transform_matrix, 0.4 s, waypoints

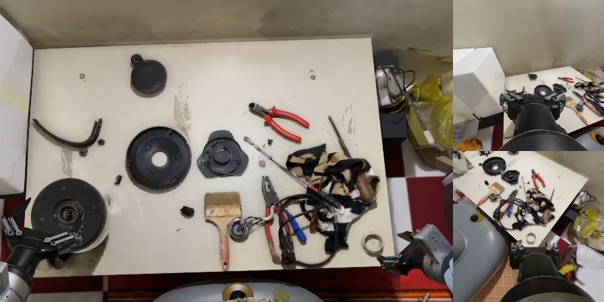R 226 -342 89, 28 23 -93, 63 -77 0, 68. L 307 331 291, 80 -21 -57, -27 -96 -1, 104. Camera 107 19 1343, 27 -1 -96, -4 -100 0
right matrix: 0.723 0.633 0.276 0.226 0.591 -0.774 0.225 -0.342 0.356 0.000 -0.934 0.089; gripper: 0.068
left matrix: 0.544 -0.266 0.796 0.307 -0.159 -0.964 -0.213 0.331 0.824 -0.011 -0.567 0.291; gripper: 0.104

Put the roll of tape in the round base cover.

right matrix: 0.722 0.638 0.266 0.244 0.600 -0.770 0.217 -0.329 0.343 0.003 -0.939 0.023
